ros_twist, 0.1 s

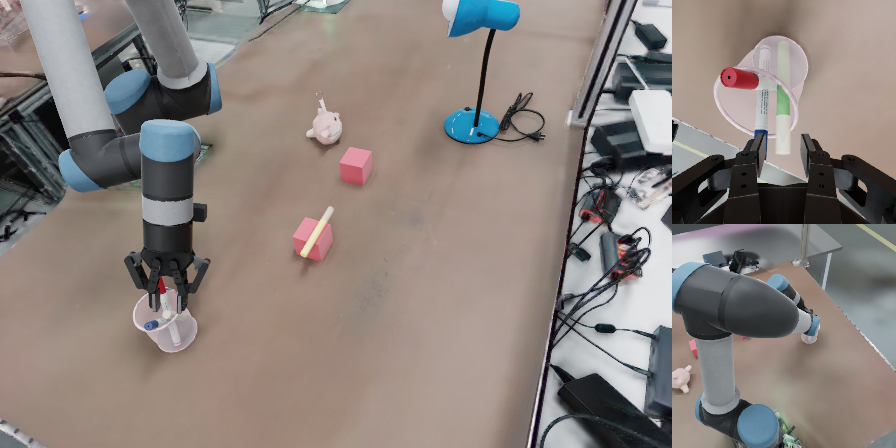R 396 -397 133, 0 -53 -85, 89 39 -25, 32. Camera 882 -603 762, -34 56 -76, 90 42 -11

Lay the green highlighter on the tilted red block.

twist: {linear: {x: -0.002, y: 0.006, z: 0.005}, angular: {x: 0.00, y: 0.00, z: 0.00}}
gripper: {position: 0.029}
